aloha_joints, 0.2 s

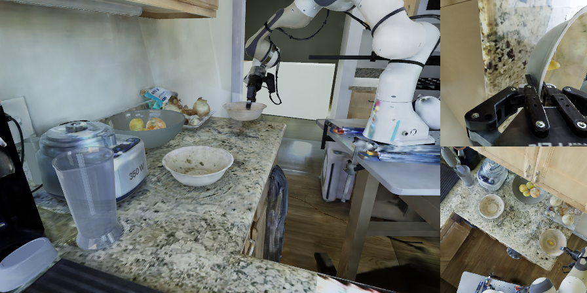R joints -59 46 9 -93 34 110 -54, 468 -367 70, 25 65 -72, 22 69 69, 11. Camera 588 945 384, 1 -93 -37, -100 -2 0
[-1.032, 0.796, 0.151, -1.628, 0.602, 1.917, -0.940, 0.12]

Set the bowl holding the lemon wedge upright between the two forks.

[-1.037, 0.760, 0.148, -1.672, 0.602, 1.899, -0.921, 0.12]
